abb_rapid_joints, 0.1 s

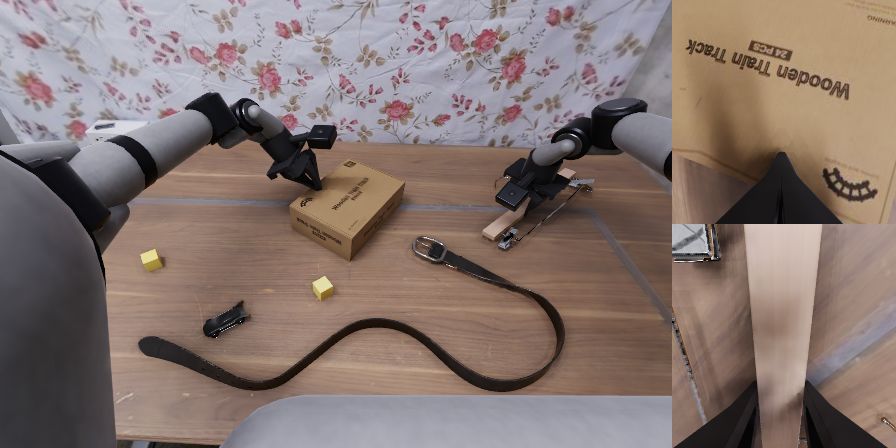R joints -56 32 -40 -41 -46 -43 -66, 592 -346 24, 4 -8 -100, 78 63 -1, 28. L joints -50 32 -43 -69 4 -7 -77, 589 93 80, -8 -58 -81, -95 29 -12, 0. Torso joints 640. Base. Camera 66 61 503, 70 -1 -71, 0 -100 2
T_ROB_R: MoveAbsJ [-55.7,32.5,-40.0,-41.3,-45.6,-43.0,-66.4], vmax, fine, tool0;
T_ROB_R: g_MoveTo 27.9;
T_ROB_L: MoveAbsJ [-50.3,31.8,-42.8,-68.7,3.9,-7.4,-77.1], vmax, fine, tool0;
T_ROB_L: g_MoveTo 0.0;
Set_torso [640.0];
Set_base [0.0,0.0,0.0];

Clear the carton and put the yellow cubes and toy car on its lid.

T_ROB_R: MoveAbsJ [-55.7,32.3,-39.6,-41.2,-45.9,-43.0,-66.3], vmax, fine, tool0;
T_ROB_R: g_MoveTo 0.0;
